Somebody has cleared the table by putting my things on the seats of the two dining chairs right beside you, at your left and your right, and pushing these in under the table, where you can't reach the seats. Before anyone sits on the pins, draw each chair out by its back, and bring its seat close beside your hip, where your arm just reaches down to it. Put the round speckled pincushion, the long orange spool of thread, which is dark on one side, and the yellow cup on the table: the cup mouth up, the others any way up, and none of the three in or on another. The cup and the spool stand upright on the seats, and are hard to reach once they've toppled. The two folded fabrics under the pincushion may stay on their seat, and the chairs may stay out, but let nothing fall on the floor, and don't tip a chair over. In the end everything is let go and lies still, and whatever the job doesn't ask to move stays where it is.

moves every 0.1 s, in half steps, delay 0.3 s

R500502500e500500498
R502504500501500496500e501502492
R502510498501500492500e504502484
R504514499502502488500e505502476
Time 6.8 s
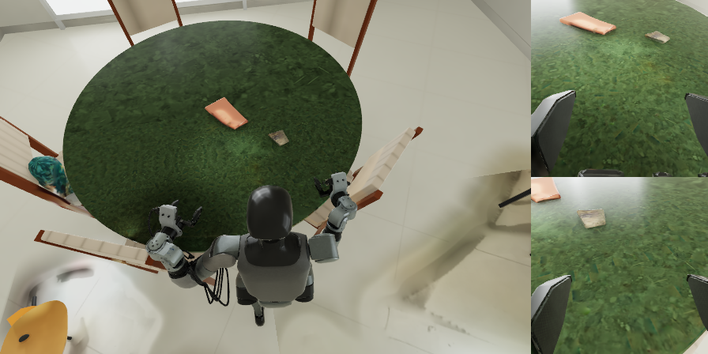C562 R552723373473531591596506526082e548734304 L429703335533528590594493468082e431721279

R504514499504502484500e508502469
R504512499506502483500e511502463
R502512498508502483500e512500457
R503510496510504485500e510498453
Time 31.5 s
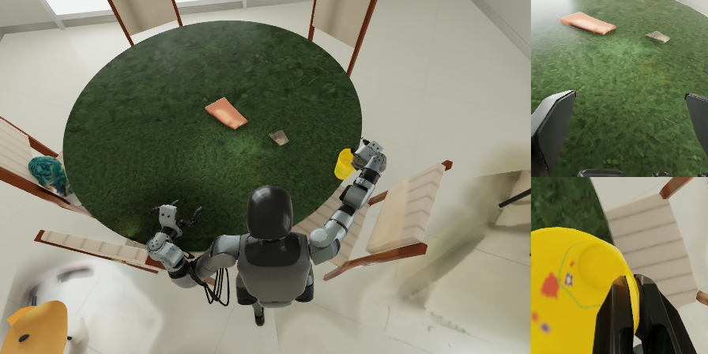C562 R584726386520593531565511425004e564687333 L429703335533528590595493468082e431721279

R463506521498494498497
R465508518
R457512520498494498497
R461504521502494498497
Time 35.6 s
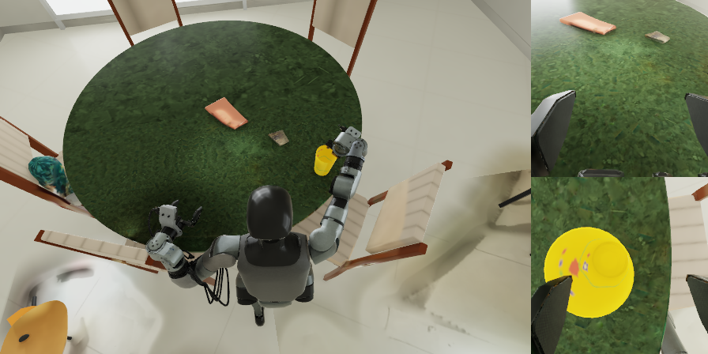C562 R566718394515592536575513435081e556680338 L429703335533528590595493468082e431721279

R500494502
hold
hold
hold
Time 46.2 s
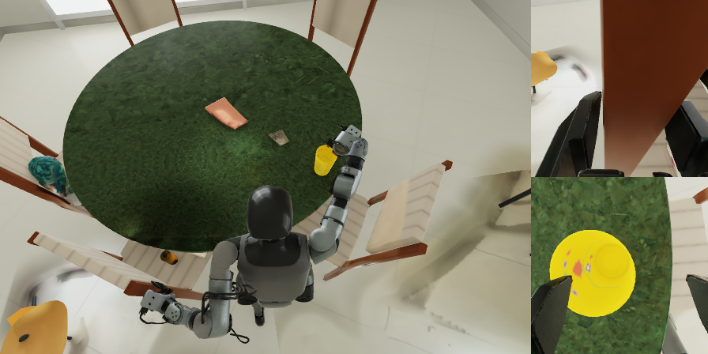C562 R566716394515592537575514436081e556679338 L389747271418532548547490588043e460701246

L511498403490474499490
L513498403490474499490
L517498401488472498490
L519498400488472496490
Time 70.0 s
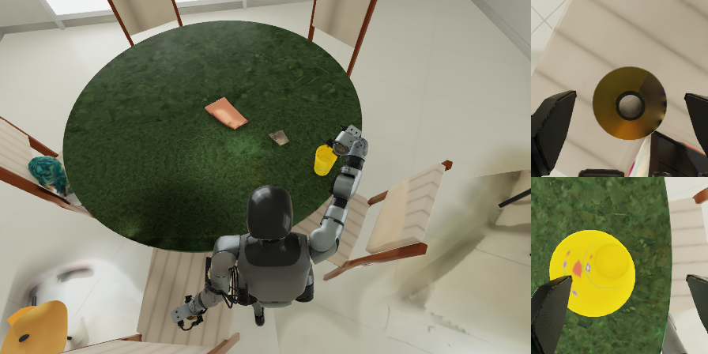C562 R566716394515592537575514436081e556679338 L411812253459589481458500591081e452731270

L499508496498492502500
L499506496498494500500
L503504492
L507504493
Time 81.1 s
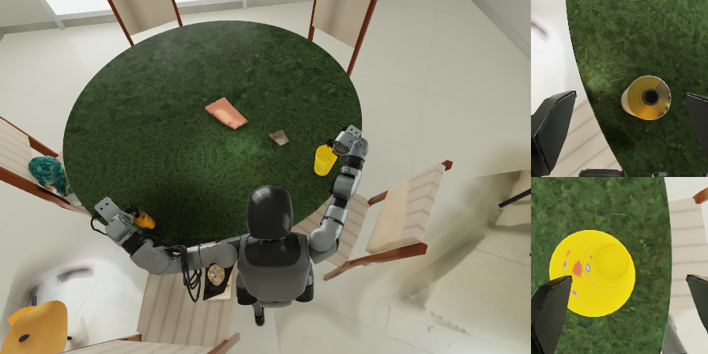C562 R566716394515592537575514436081e556679338 L369715328457577547568494573081e420685285

L500496502
hold
L495502491498498502500e500502498
L488514472494492501500e501506490
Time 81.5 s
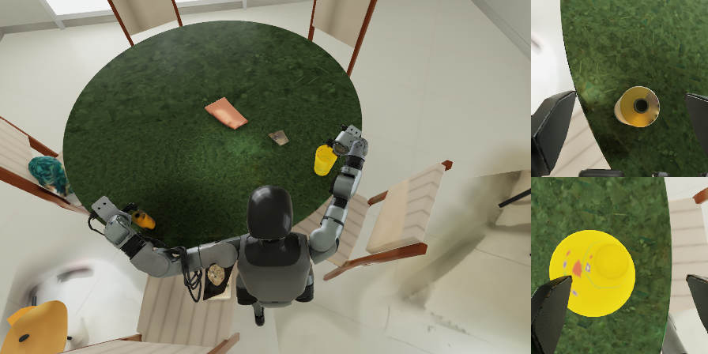C562 R566716394515592537575514436081e556679338 L369711330457573553570490571081e420685284

L475534442488486502500e503516478
L468558411482478502500e505526466
L467580385475474503500e508538457
L476604366470472498500e515546452
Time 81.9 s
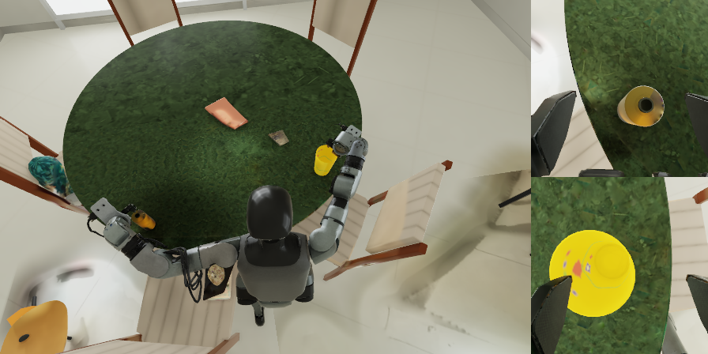C562 R566716394515592537575514436081e556679338 L367713327455574551568491573081e420686282

L491626354462472495500e521556450
L514646353459474490500e527564451
L541662358458480484500e536572454
L569674374458488480500e544578459
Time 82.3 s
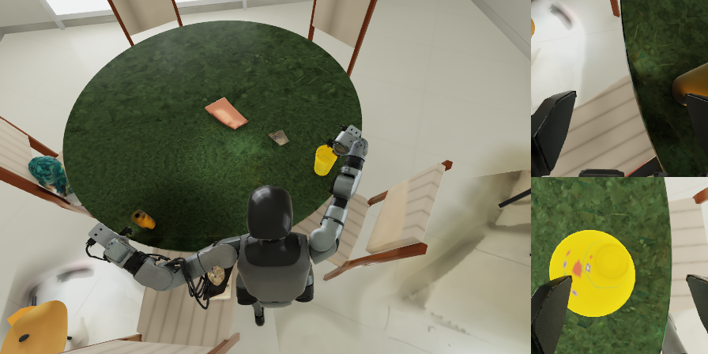C562 R566716394515592537575514436081e556679338 L363728307450580534555499584081e422693275

L596680398459498476500e553580469
L621680427464506471500e559582478
L641672460470516470500e564578488
L655658488478522469500e569572495
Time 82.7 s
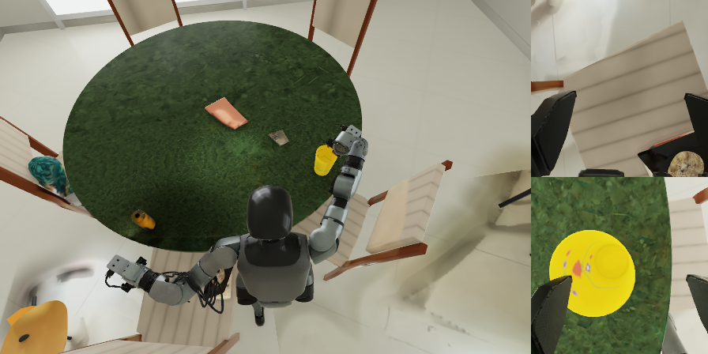C562 R566716394515592537575514436081e556679338 L372758283458590510544511589081e430707267

L663638516486528472500e572564502
L662614540493530475500e572556508
L654592555499532478500e567546513
L639568561505530480500e558536516
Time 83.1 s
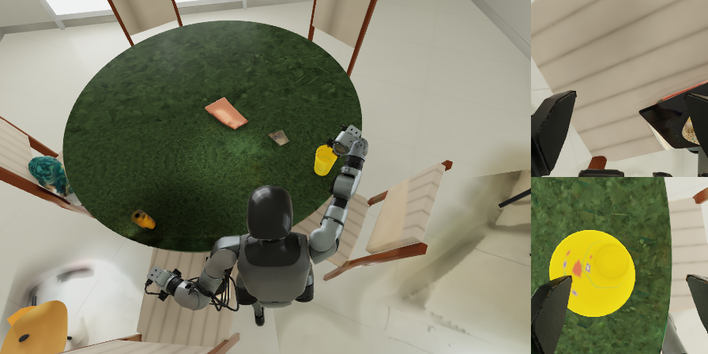C562 R566716394515592537575514436081e556679338 L403792279480598500553511584081e443722265

L617548558506526485500e550528515
L590530548506520489500e539518511
L556516532505516495500e523510507
L526506514502510498500e510504501
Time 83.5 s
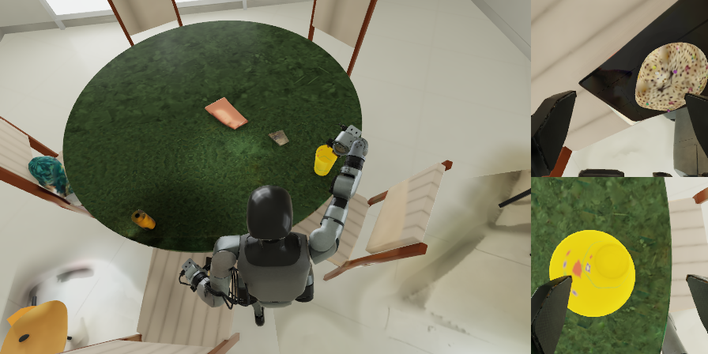C562 R566716394515592537575514436081e556679338 L426805288493600505565501576081e453730267

L510502503500506500500
hold
hold
hold
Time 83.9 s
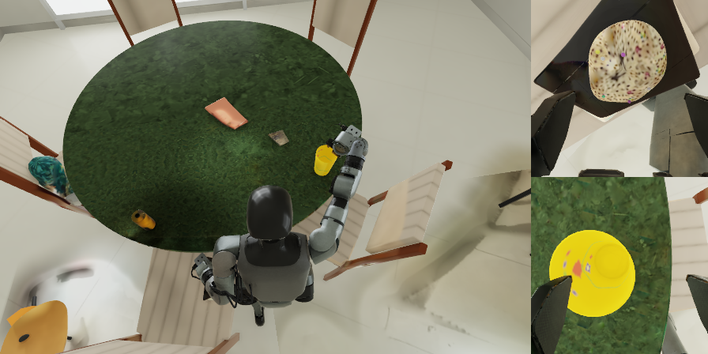C562 R566716394515592537575514436081e556679338 L435808294497600508570497572081e457732268

hold
hold
hold
hold
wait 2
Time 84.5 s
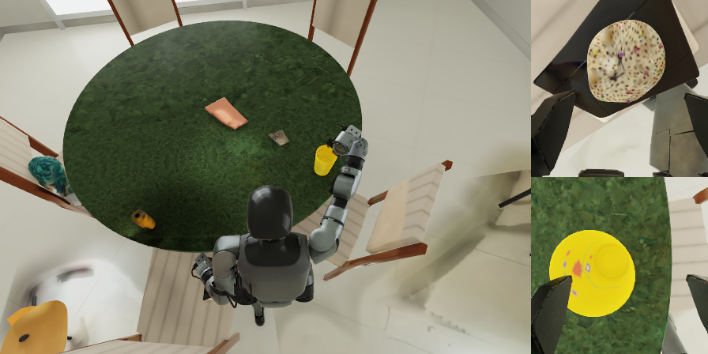C562 R566716394515592537575514436081e556679338 L435808294497600508570497571081e457732268

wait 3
L497512504
L495522505500502502500
L493528505
L489526505499502504500
L489524505
L492520503
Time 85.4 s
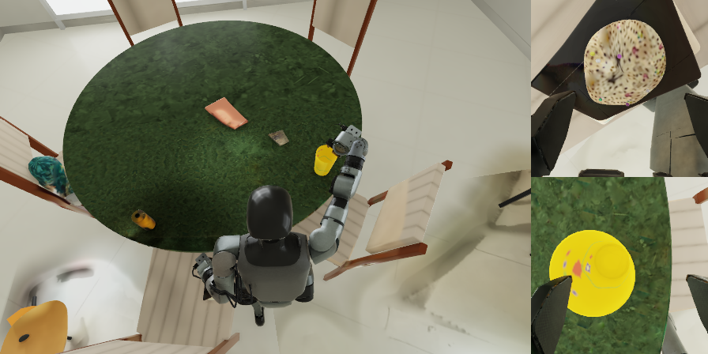C562 R566716394515592537575514436081e556679338 L435811294496600508571497570081e457733270

L494518501499500504500
L496518501
L496518503
L500516502
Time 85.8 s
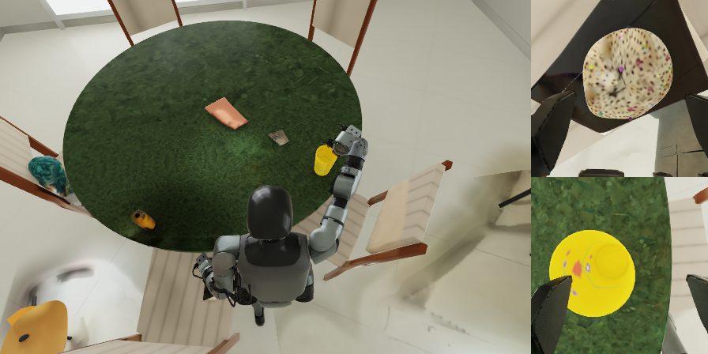C562 R566716394515592537575514436081e556679338 L434814295495600507571498570081e456734273

L496514501
L496512501
L496512503500502502500
L497510504
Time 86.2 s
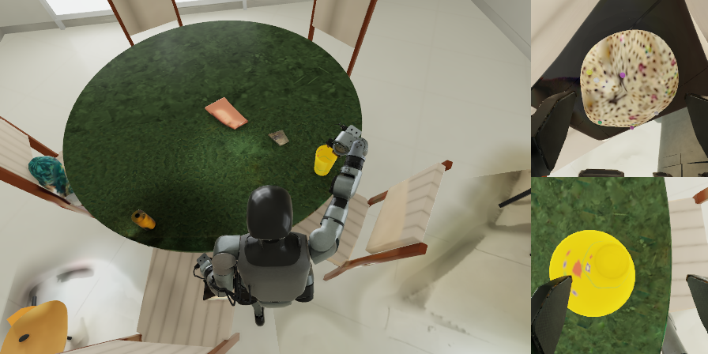C562 R566716394515592537575514436081e556679338 L434817295494600507571499570081e456735275

L496510503
L496510503
L496510503
L498510502
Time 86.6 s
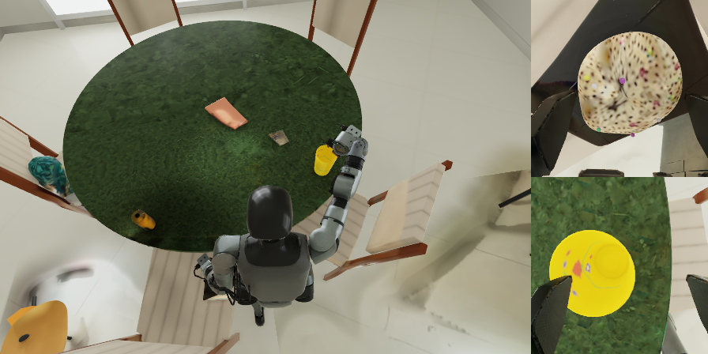C562 R566716394515592537575514436081e556679338 L434819295494600507571500570081e455735276

L498510502500500502500
L496510503
L496508503
L496508501
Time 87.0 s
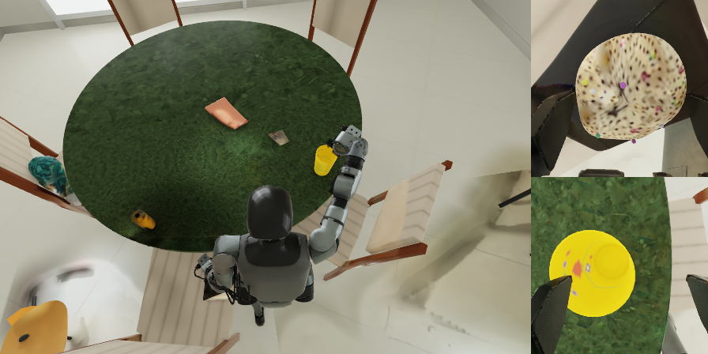C562 R566716394515592537575514436081e556679338 L434820295494600507571500570081e455736278

L496508503
L496506503
L496502501
L497500504
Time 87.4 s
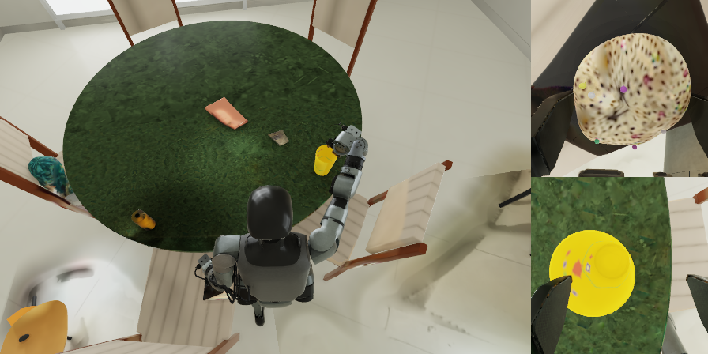C562 R566716394515592537575514436081e556679338 L434822295493600506571500570081e455736279

L497500504
L497500504
L497500504
hold
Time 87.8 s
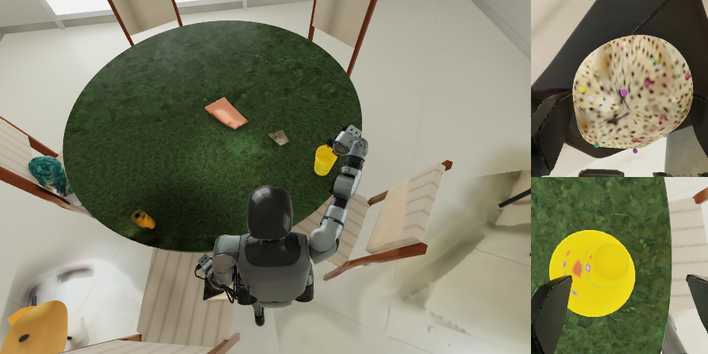C562 R566716394515592537575514436081e556679338 L434822295493600506571500570081e454737280

hold
hold
L500500500500500502460
L500500500500500502460
L500500502500500502460
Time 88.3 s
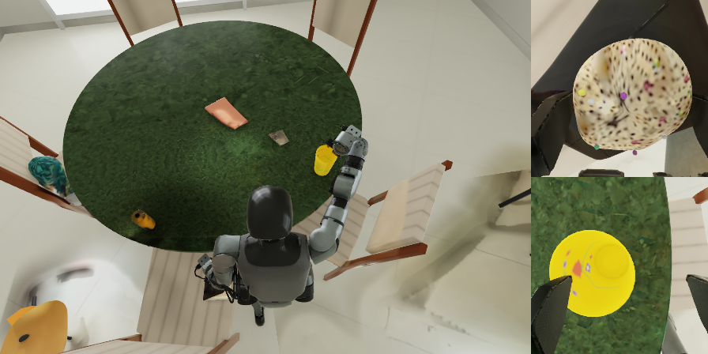C562 R566716394515592537575514436081e556679338 L433822295493600506571500570081e454737280

L502500498500500500460
L502500498500500500460
L502500500500500500460
L500488498
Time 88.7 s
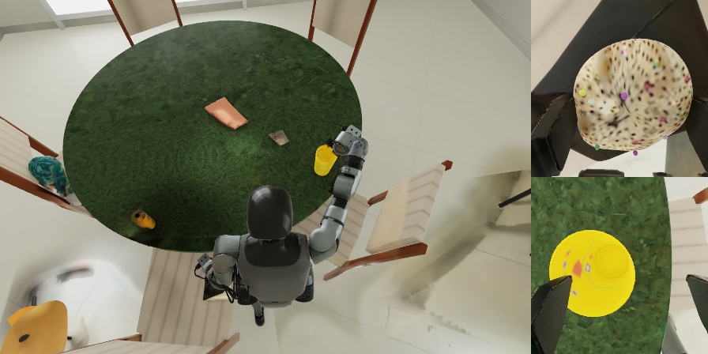C562 R566716394515592537575514436081e556679338 L433822295492599507571501570071e454737280

L500476498
L502470502
L501468504504500497490
L500468502504500497490
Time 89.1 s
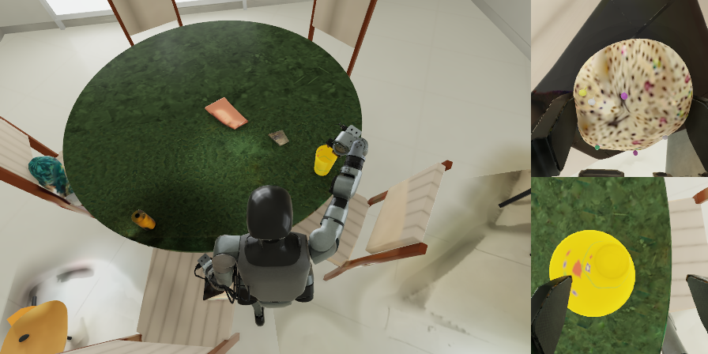C562 R566716394515592537575514436081e556679338 L433821295492599506572502569071e455736279

L498466500
L498466502504498497490
L498466498504498497490
L498476500
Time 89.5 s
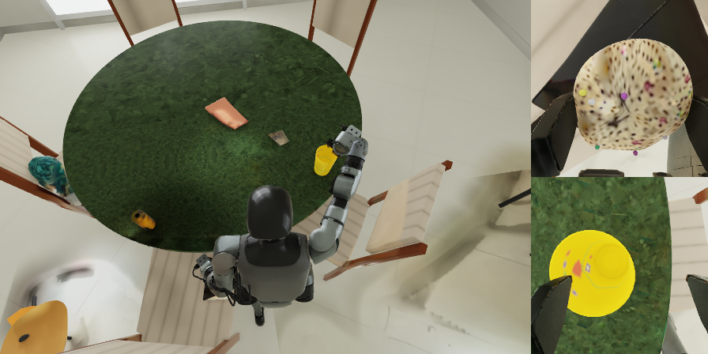C562 R566716394515592537575514436081e556679338 L433816293492599506573502568071e456734274

L497486504
L499496504
hold
hold
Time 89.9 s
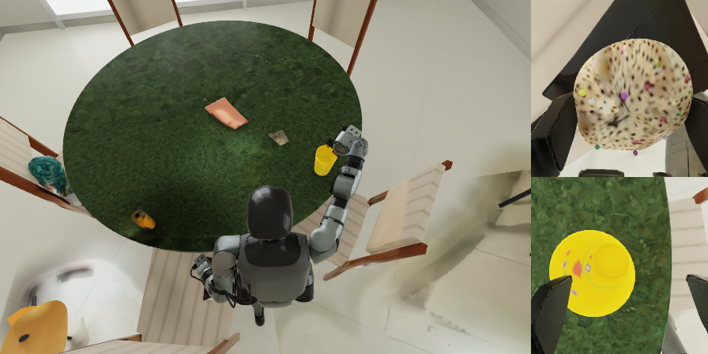C562 R566716394515592537575514436081e556679338 L433811293493599507574500568071e456732270

L493490493
L488480486502500498490
L484474486
L481472491504504499490
L483474492504502499490
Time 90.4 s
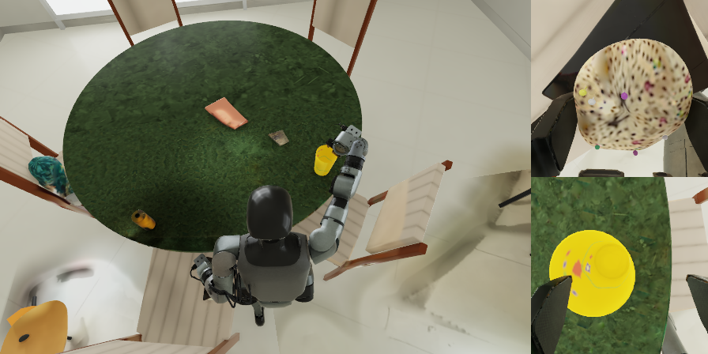C562 R566716394515592537575514436081e556679338 L432810292494600508573499569071e456732269

L482474487504502499490
L482474487504502499490
L483476492
L485476494504504501490
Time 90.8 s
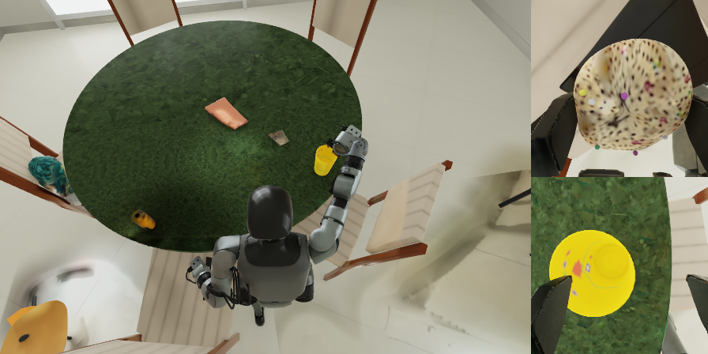C562 R566716394515592537575514436081e556679338 L429806289495599508574498567071e454729266

L485474494
L481470491502504500490
L481468493502504498490
L481468491502504498490
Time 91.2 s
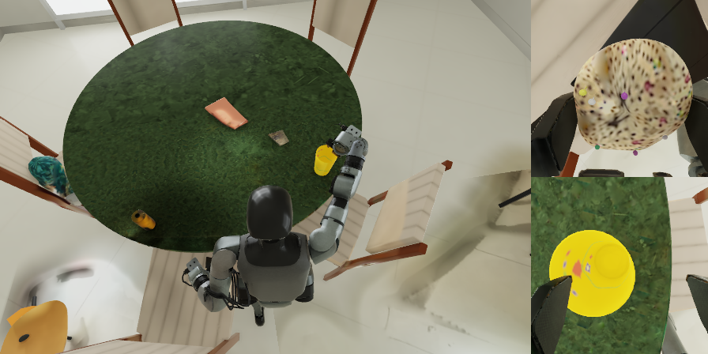C562 R566716394515592537575514436081e556679338 L427802287495599510575497566071e453726263

L483468492504504501490
L483468492504504501490
L485474494
L482472498502504500490
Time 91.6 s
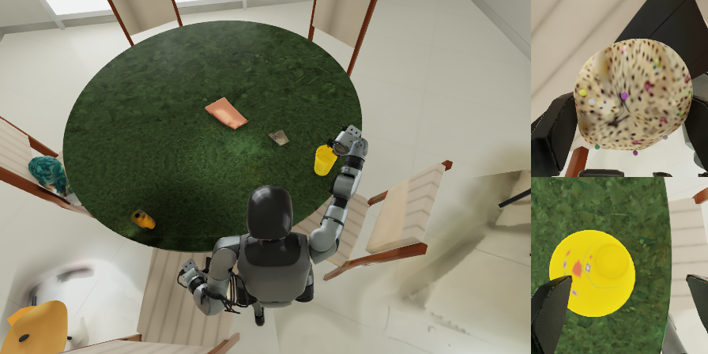C562 R566716394515592537575514436081e556679338 L425797285496599511577496564071e451723260

L484470496502504500490
L480466495502506500490
L482466496502506500490
L482464498502506502490
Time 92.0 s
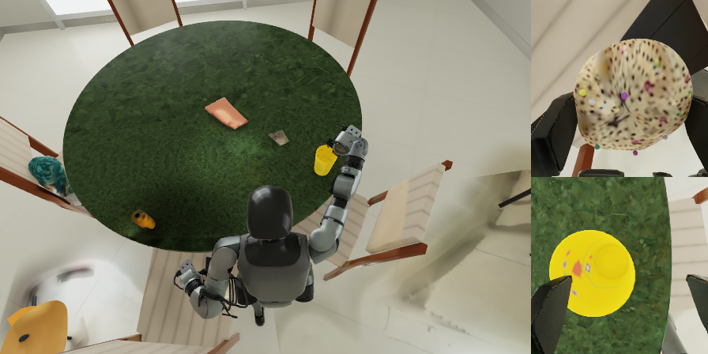C562 R566716394515592537575514436081e556679338 L422792284497599512579496561071e449720258

L482464498502506502490
L482464498502506500490
L482470498
L484470500500506500490
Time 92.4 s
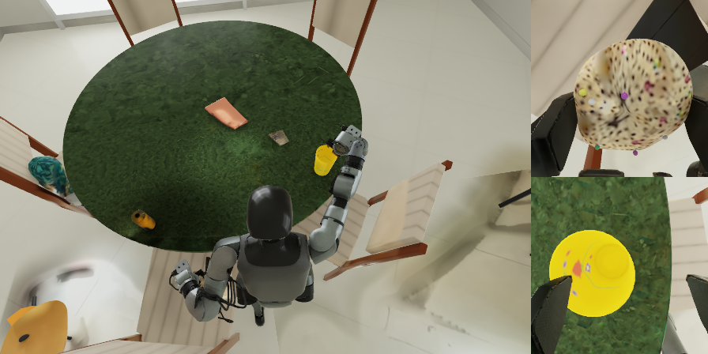C562 R566716394515592537575514436081e556679338 L420788283497599512581495559071e448716256

L484468502500506502490
L484464502500508502490
L484464502502506502490
L484462502502508502490
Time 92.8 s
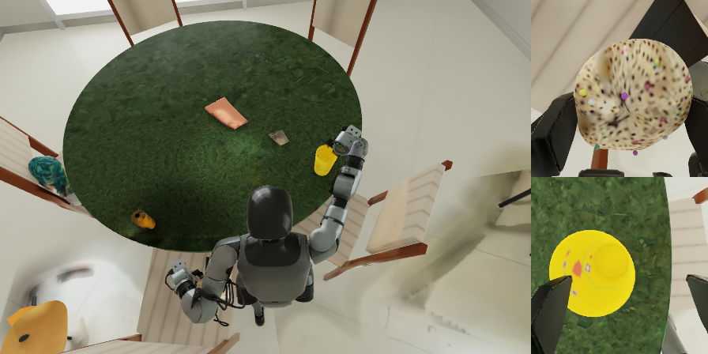C562 R566716394515592537575514436081e556679338 L418783282498599512583495555071e446713255

L484462502502508502490
L484462502500508502490
L483470504
L485470504500506502490
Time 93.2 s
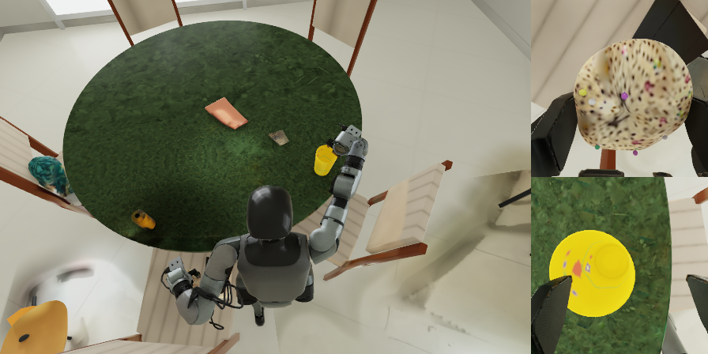C562 R566716394515592537575514436081e556679338 L416777282498599513586495551071e444709254

L485466506502506502490
L485462506502508502490
L485462510502508502490
L483464508500510502490
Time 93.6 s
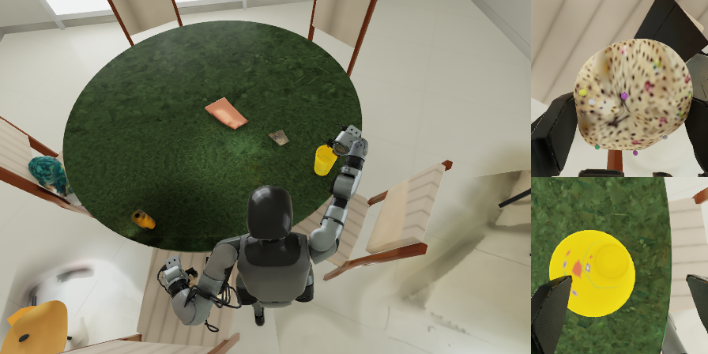C562 R566716394515592537575514436081e556679338 L414772283498599512588496547071e442705254

L485464510500510502490
L485462508500508502490
L487468508500506502490
L487468510500506502490
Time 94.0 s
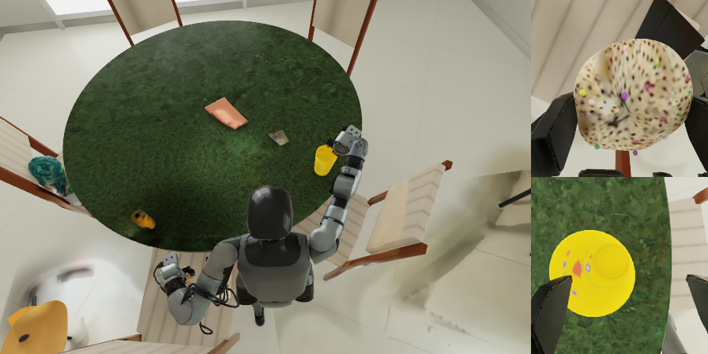C562 R566716394515592537575514436081e556679338 L413767284499599512591496542071e440702254

L486468512500508502490
L486466516502510502490
L486466516502510502490
L487464518502510502490
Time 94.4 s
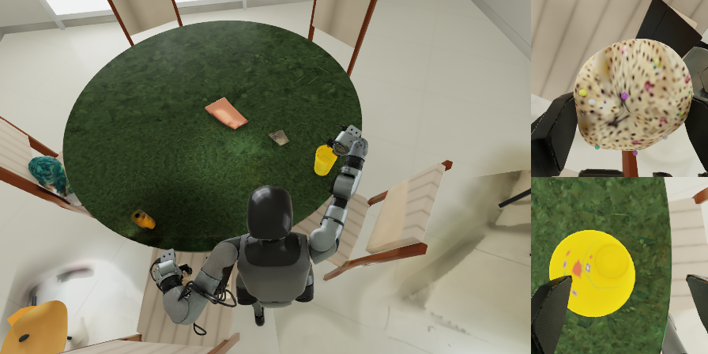C562 R566716394515592537575514436081e556679338 L411761286499599511593497537071e438698255

L487464518499510504490
L487464518499510504490
L488472515500508502490
L488474517502508502490
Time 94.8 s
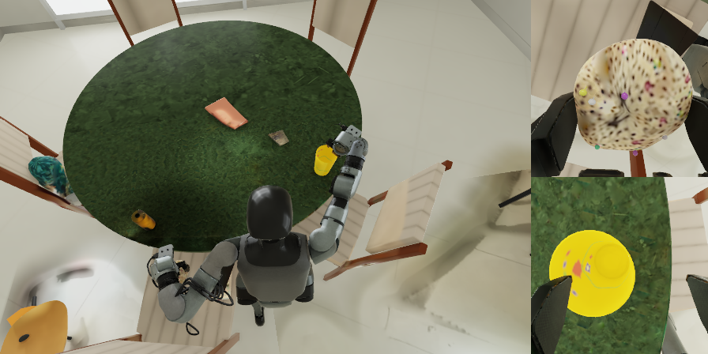C562 R566716394515592537575514436081e556679338 L410756289499599511595497530071e435694256

L489476523502510502490
L488474527502512502490
L490472529502512502490
L490472527502512502490
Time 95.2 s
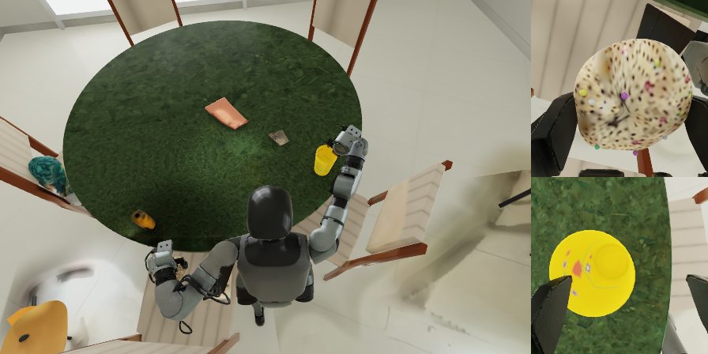C562 R566716394515592537575514436081e556679338 L409753291500599511597498525071e434692258

L491476523502510502490e488476517
L492482527502510502490e485478518
L494484533504510503490
L491484539504512503490
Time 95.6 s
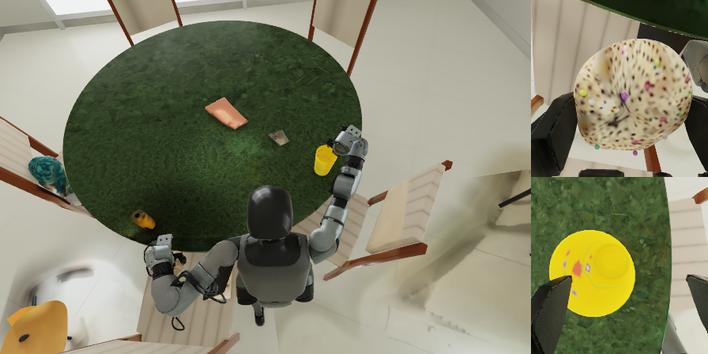C562 R566716394515592537575514436081e556679338 L408749295500599510599498517071e431689260

L489484537502512502490
L491484535502512502490
L491484535504510503490
L493488525504506503490
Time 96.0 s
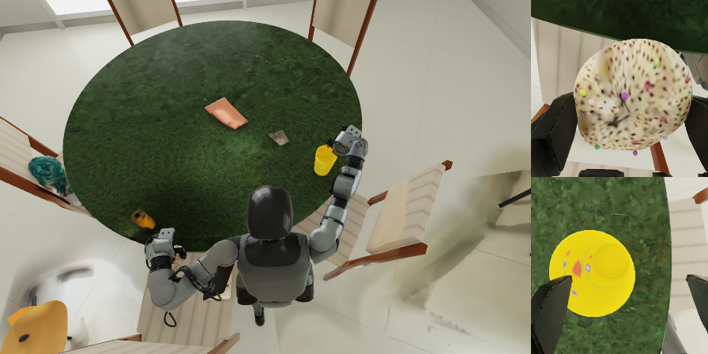C562 R566716394515592537575514436081e556679338 L409747300501600510600498508071e428686264

L492490527502508502490
L494492531502508502490
L495492538504512503490
L495494538504510503490
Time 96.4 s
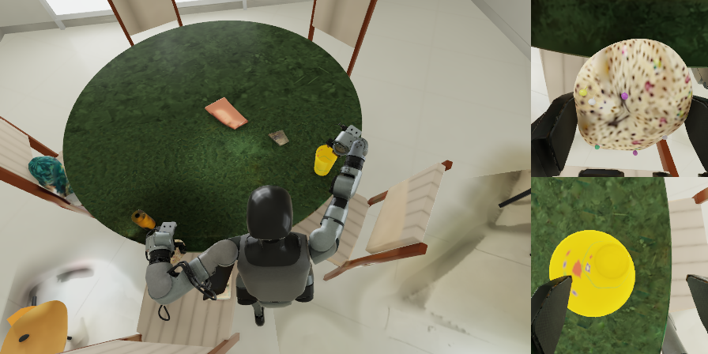C562 R566716394515592537575514436081e556679338 L408746305502600509600498501071e426685268

L495494538504512503490
L497496540504512501490
L496496530504508501490
L496498532504508501490
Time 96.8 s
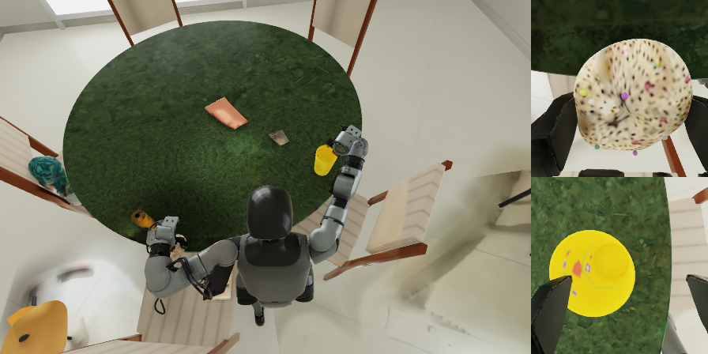C562 R566716394515592537575514436081e556679338 L409745310502600509600499493071e424685272

L498500532504510503490
L499502538504512503490
L497502538504512503490
L497502540504512503490
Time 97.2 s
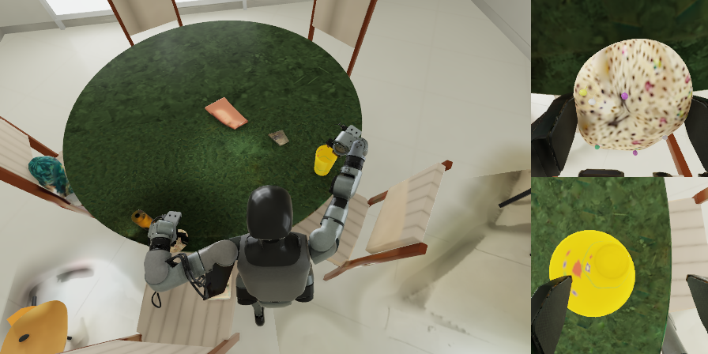C562 R566716394515592537575514436081e556679338 L409745315504600509599498486071e422685276

L497502538504512503490
L496500532504508503490
L496502528504508503490
L498504528504508503490
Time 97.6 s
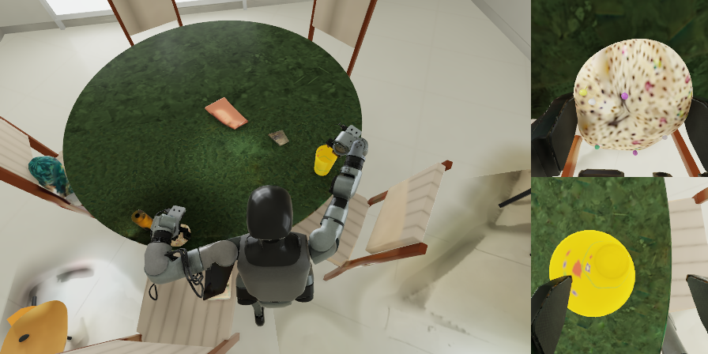C562 R566716394515592537575514436081e556679338 L411747321504600509597498477071e421685281

L500506528504510503490
L499506526504508503490
L499506526504506501490
L501504526506506501490
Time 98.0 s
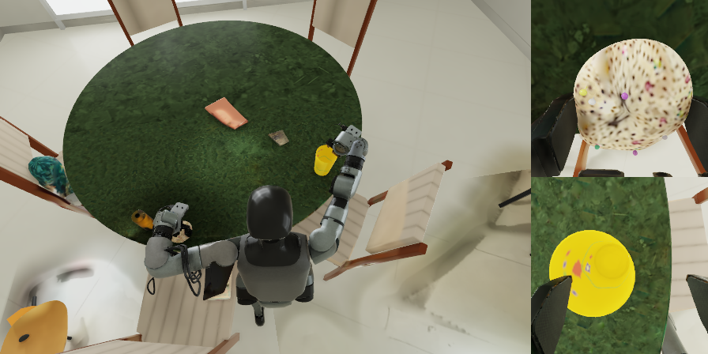C562 R566716394515592537575514436081e556679338 L411748324504600508596498471071e420684285

L501502524506506501490
L499502522506504501490
L499500522504504501490
L499500520504504501490
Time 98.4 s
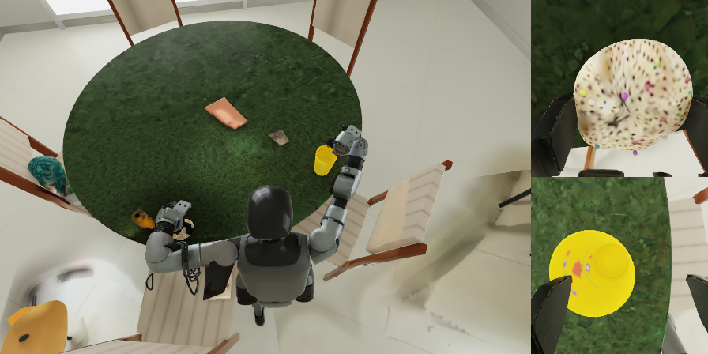C562 R566716394515592537575514436081e556679338 L412750327504600508594499466071e420684288

L499500520
L497498520506502503490
L498498518
L496498516
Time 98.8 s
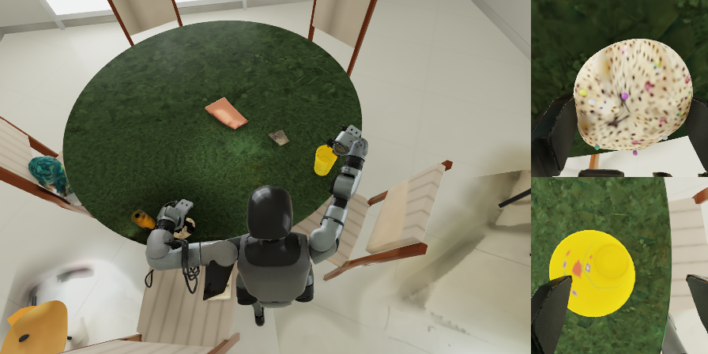C562 R566716394515592537575514436081e556679338 L412751329504600507593499463071e420684290

L498500514
L496502514
L496504514
L496504514
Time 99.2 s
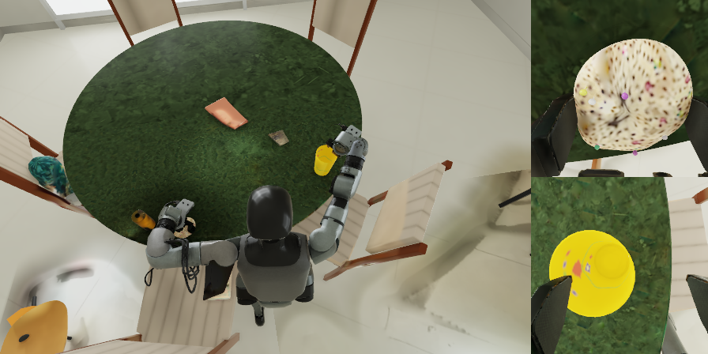C562 R566716394515592537575514436081e556679338 L412752329504600507593499462071e420684291

L496502514
L496502512
L496502514
L496500514
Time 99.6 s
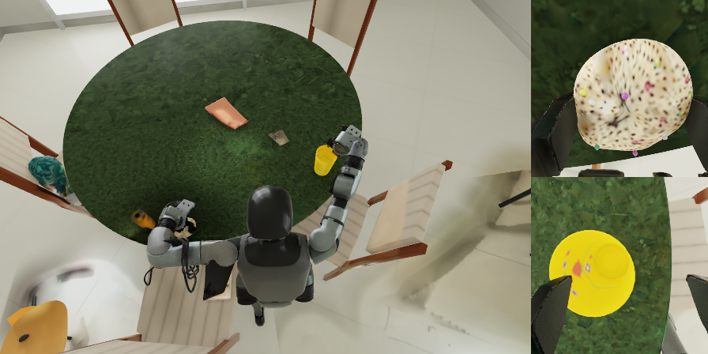C562 R566716394515592537575514436081e556679338 L412754329504600507593499462071e420684291

L496496514
L496494514
L496494514
L496494514
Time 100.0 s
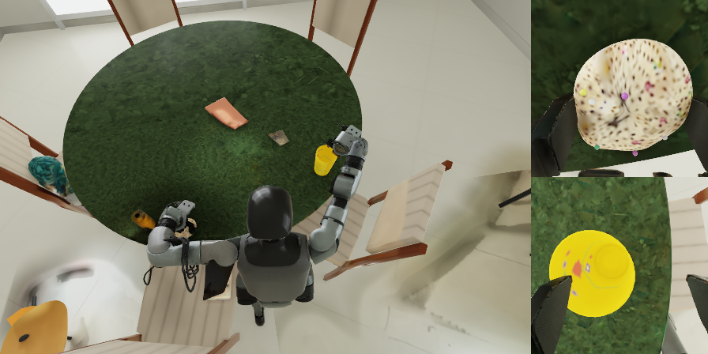C562 R566716394515592537575514436081e556679338 L412755329504600507593499462071e420684292

L497496510
L497496506
L499498506
L499498504
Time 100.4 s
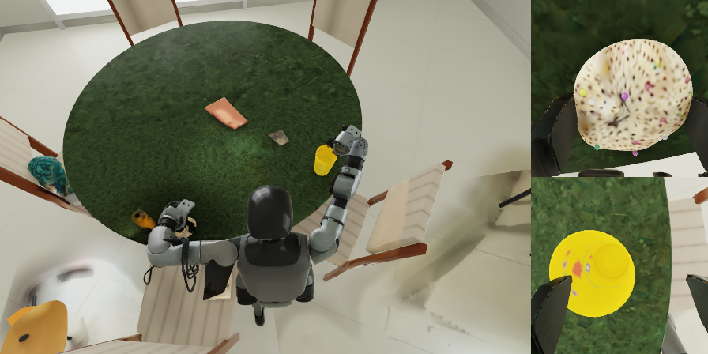C562 R566716394515592537575514436081e556679338 L412755330503600509593500463071e420684292

hold
hold
hold
L497496496500500500514
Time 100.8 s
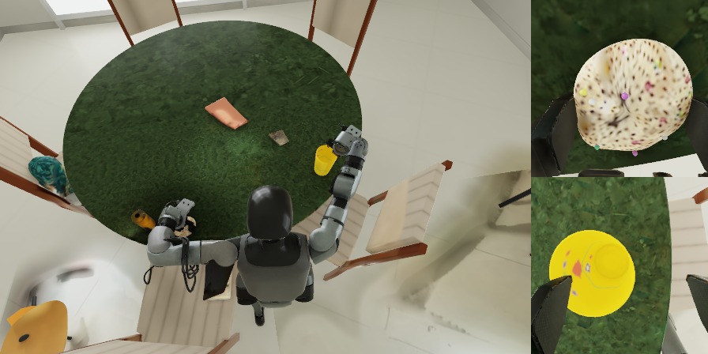C562 R566716394515592537575514436081e556679338 L412754331503600509593501462071e420684292

L495494493502498500512
L495494493502498500510
L495496493
L497486496
L497476494
